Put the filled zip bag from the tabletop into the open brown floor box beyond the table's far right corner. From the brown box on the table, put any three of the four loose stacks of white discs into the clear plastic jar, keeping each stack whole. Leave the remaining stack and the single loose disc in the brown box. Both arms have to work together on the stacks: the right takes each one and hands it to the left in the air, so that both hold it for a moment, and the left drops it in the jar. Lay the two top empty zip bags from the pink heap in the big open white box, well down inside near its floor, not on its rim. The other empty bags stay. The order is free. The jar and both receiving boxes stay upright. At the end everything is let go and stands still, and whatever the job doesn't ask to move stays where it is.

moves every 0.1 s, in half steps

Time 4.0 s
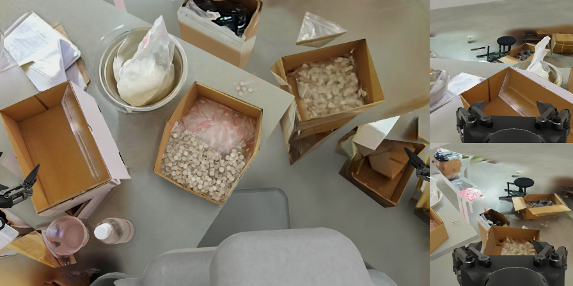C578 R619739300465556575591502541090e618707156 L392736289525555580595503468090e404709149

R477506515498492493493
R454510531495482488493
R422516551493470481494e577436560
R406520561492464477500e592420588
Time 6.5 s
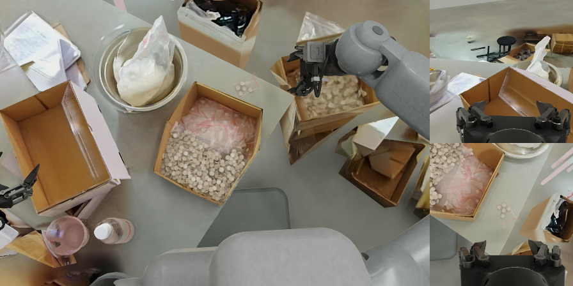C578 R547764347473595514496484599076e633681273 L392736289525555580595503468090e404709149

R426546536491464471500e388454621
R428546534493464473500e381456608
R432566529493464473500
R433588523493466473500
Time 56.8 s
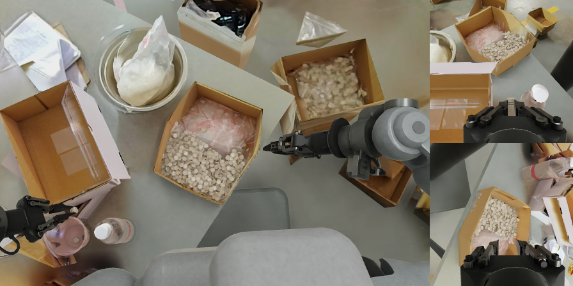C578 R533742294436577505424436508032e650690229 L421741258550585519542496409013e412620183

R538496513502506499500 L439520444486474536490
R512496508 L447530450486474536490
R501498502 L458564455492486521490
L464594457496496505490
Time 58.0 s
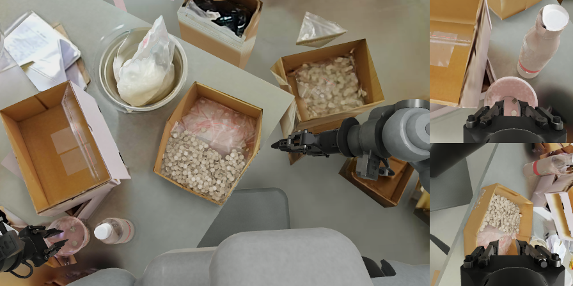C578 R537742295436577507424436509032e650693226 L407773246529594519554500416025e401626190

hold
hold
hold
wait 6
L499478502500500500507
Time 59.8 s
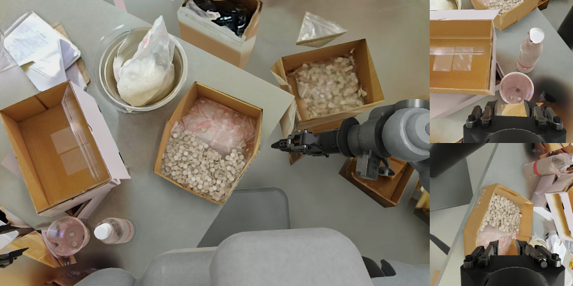C578 R537742295436577507424436509032e650693226 L393740245531594516544501410049e421616182

L435466501503512503500
L466484501502506501500
L485494502e490512485
Le492512485
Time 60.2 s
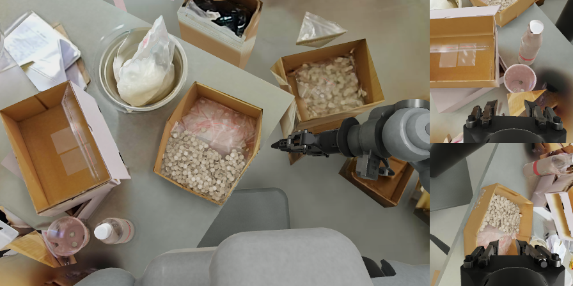C578 R537742295436577507424436509032e650693226 L387737245531594516540502408049e419617181

hold
hold
hold
hold
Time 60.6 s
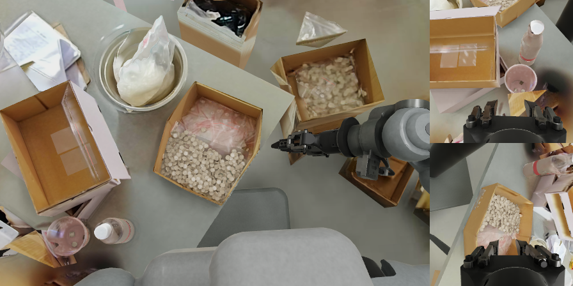C578 R537742295436577507424436509032e650693226 L387737245531594516540503408049e418618180

hold
hold
hold
hold
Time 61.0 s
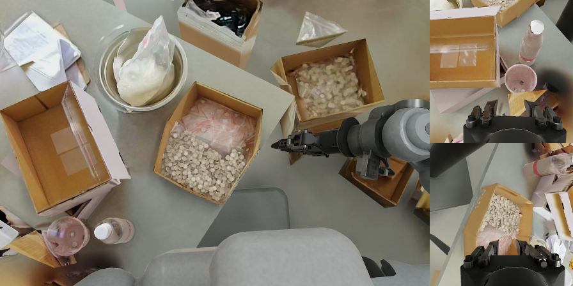C578 R537742295436577507424436509032e650693226 L387737245531594516540503408049e418618180

hold
hold
hold
hold
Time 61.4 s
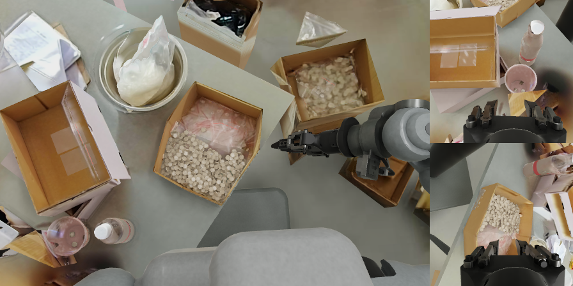C578 R537742295436577507424436509032e650693226 L387737245531594516540503408049e418618180

done
